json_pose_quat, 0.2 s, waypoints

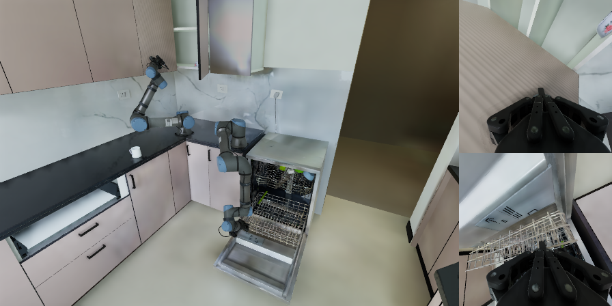R -302 -556 282, 81 -22 -54, 40 89 24, 1. L -69 478 1530, 81 53 26, 50 -41 -76, 0. Camera -1641 -1111 1652, 79 43 -43, 48 -88 0
{"right": {"position": [-0.302, -0.556, 0.282], "rotation": [0.481, 0.240, 0.844, 0.008], "gripper": 0.001}, "left": {"position": [-0.069, 0.478, 1.530], "rotation": [0.535, -0.602, 0.101, -0.584], "gripper": 0.000}}

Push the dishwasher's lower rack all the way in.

{"right": {"position": [-0.286, -0.556, 0.286], "rotation": [0.487, 0.241, 0.839, 0.012], "gripper": 0.000}, "left": {"position": [-0.069, 0.478, 1.529], "rotation": [0.535, -0.602, 0.100, -0.584]}}
